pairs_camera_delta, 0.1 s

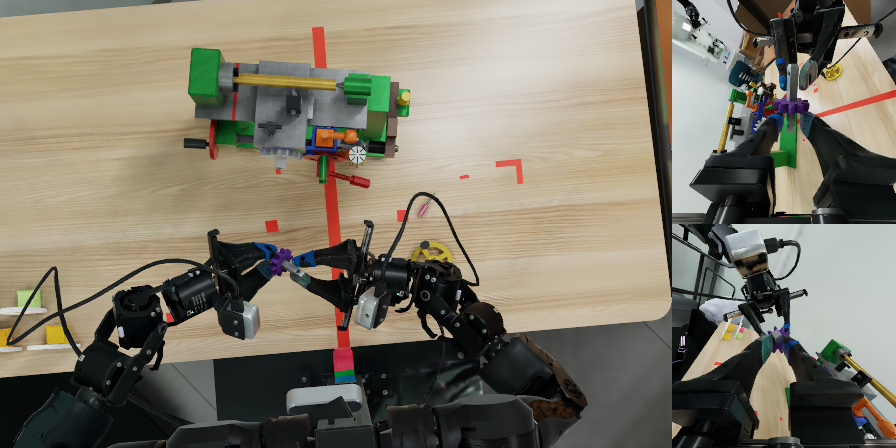R -54 59 1186, -97 -14 -18, 20 -88 -42, 12. L -87 45 1203, 82 -37 44, 1 77 64, 21. Camera 1470, 0 -8 -100

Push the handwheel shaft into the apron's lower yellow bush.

R: grip=-12 | L: position x=-12 y=+4 z=-5 rotation rx=+0.4 ry=-0.4 rz=-0.4 grip=+1
